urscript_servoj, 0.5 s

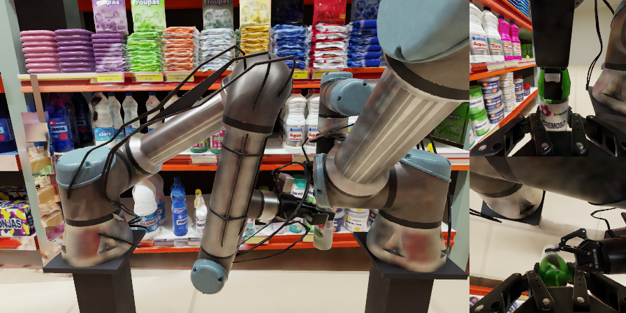R joints 87 -139 155 -106 -89 -14, 163 -221 572, 0 2 -100, -20 98 2, 56. L joints -10 -29 133 -266 -61 172, 164 -221 515, 32 -91 -26, -94 -33 -1, 48. Camera -553 -1 866, 97 5 -25, 4 -100 -2
servoj([1.5243, -2.4340, 2.6984, -1.8422, -1.5546, -0.2451]) # right
rq_move(91) # right
servoj([-0.1745, -0.5050, 2.3133, -4.6505, -1.0692, 3.0008]) # left
rq_move(115) # left

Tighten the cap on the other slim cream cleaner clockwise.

servoj([1.5247, -2.4840, 2.5036, -1.5974, -1.5546, -0.2447]) # right
rq_move(33) # right
servoj([-0.1753, -0.5034, 2.3128, -4.6437, -1.0671, 2.9998]) # left
rq_move(230) # left
